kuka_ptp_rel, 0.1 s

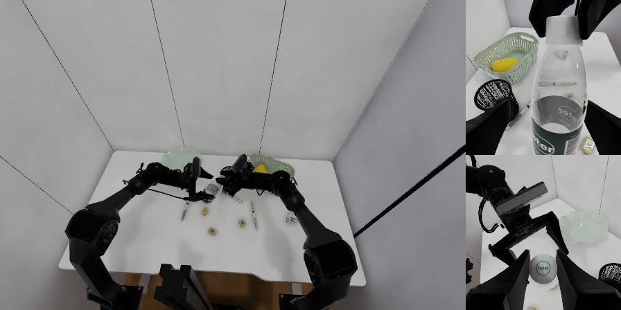R joints 18 96 -72 78 50 -85, 362 -17 283, 29 89 -36, 90 -38 -23, 29. L joints -15 103 -75 -67 57 104, 366 30 207, 13 -84 -52, -99 -15 -2, 81. Camera -83 -67 965, 63 2 -78, 5 -100 2

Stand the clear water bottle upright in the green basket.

R: PTP_REL {A1 -1.31, A2 -0.20, A3 -0.20, A4 -0.59, A5 1.24, A6 0.21}
R: GRIP(20.5)
L: PTP_REL {A1 1.05, A2 -0.87, A3 0.37, A4 0.52, A5 1.11, A6 -0.09}
L: GRIP(82.3)
